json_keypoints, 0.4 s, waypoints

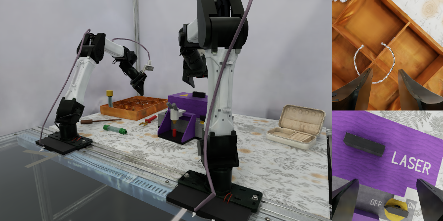R 375 -81 220, 82 7 -56, 18 -97 14, 70. L 509 347 120, 49 -46 -74, -72 -69 -4, 32. Camera -482 -471 350, 81 53 -26, 55 -84 -1
{"right": {"points": [275.7, -90.5, 287.9, 366.5, -37.8, 214.4, 382.7, -125.2, 226.5]}, "left": {"points": [450.7, 402.5, 209.3, 490.3, 329.2, 119.1, 527.7, 365.4, 121.2]}}

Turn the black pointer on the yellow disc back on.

{"right": {"points": [251.5, -138.3, 289.8, 314.0, -84.7, 195.9, 349.7, -141.2, 212.8]}, "left": {"points": [450.0, 398.2, 202.1, 483.9, 320.8, 112.6, 524.3, 357.7, 112.8]}}
